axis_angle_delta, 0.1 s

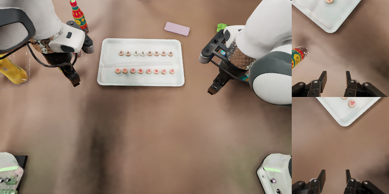R 278 -257 173, 0 0 -100, 75 -66 0, 42. L 305 250 169, -8 3 -100, -76 -65 4, 41. Camera 0 0 700, 41 -2 -91, 0 -100 2

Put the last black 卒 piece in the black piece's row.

right gripper: 4.1
left position: -2.1 0.9 0.1; rotation: -0.43 -0.85 0.32 3.2; gripper: 4.1
